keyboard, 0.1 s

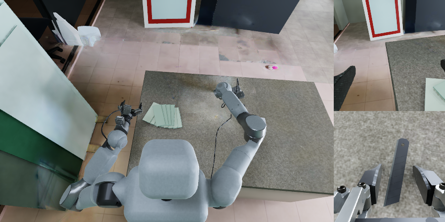R 554 1138 750, 60 79 12, 19 0 -98, 44. L -193 961 649, 15 25 96, 99 1 -16, 100. Camera 1149, 2 86 52, 100 -2 0

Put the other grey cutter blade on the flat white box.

R> f1
